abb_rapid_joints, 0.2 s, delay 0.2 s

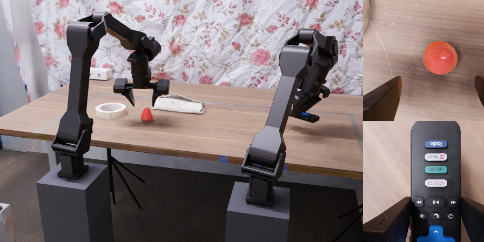R joints -17 130 115 -71 -19 -73, 452 -335 72, 15 29 -94, 83 -56 -4, 36. L joints -11 106 78 -46 -7 -20, 401 191 74, 30 6 -95, 18 -98 -1, 64. Camera -873 -284 527, 90 24 -36, 26 -97 0
T_ROB_R: MoveAbsJ [-17.4,130.4,114.8,-71.0,-19.0,-72.7], vmax, fine, tool0;
T_ROB_R: g_MoveTo 36.1;
T_ROB_L: MoveAbsJ [-11.1,105.9,78.4,-46.0,-6.8,-20.4], vmax, fine, tool0;
T_ROB_L: g_MoveTo 64.0;

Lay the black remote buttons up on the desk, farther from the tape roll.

T_ROB_R: MoveAbsJ [-19.6,132.7,115.6,-67.0,-18.0,-63.6], vmax, fine, tool0;
T_ROB_R: g_MoveTo 22.3;
T_ROB_L: MoveAbsJ [-11.0,105.9,78.5,-46.0,-6.9,-20.3], vmax, fine, tool0;
T_ROB_L: g_MoveTo 64.2;
